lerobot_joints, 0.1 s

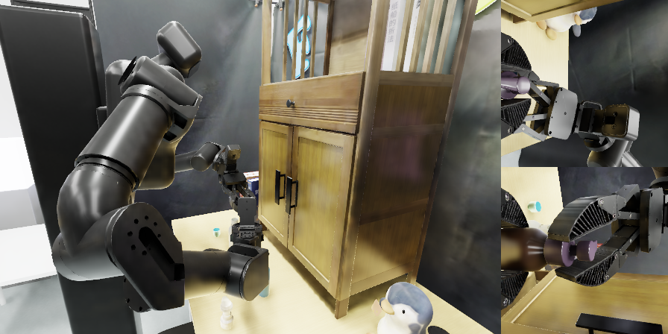R joints 31 -48 19 -111 -18 -19 32, 244 -79 233, 35 90 -24, 93 -36 1, 43. L joints 6 32 -33 -134 2 32 -49, 243 -87 303, 3 -92 -39, -100 -3 0, 29. Camera -26 -759 644, 37 89 -27, 92 -39 0
{"right_j1.pos": 31.1, "right_j2.pos": -48.3, "right_j3.pos": 18.6, "right_j4.pos": -110.9, "right_j5.pos": -18.2, "right_j6.pos": -19.3, "right_j7.pos": 32.5, "right_grip.pos": 41, "left_j1.pos": 5.7, "left_j2.pos": 31.9, "left_j3.pos": -33.5, "left_j4.pos": -134.2, "left_j5.pos": 1.8, "left_j6.pos": 32.0, "left_j7.pos": -48.7, "left_grip.pos": 28}

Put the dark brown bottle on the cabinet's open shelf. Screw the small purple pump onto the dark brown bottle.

{"right_j1.pos": 26.4, "right_j2.pos": -50.6, "right_j3.pos": 20.6, "right_j4.pos": -108.3, "right_j5.pos": -19.7, "right_j6.pos": -20.7, "right_j7.pos": 41.5, "right_grip.pos": 0, "left_j1.pos": 2.9, "left_j2.pos": 33.3, "left_j3.pos": -35.0, "left_j4.pos": -132.3, "left_j5.pos": 2.7, "left_j6.pos": 29.1, "left_j7.pos": -53.6, "left_grip.pos": 0}
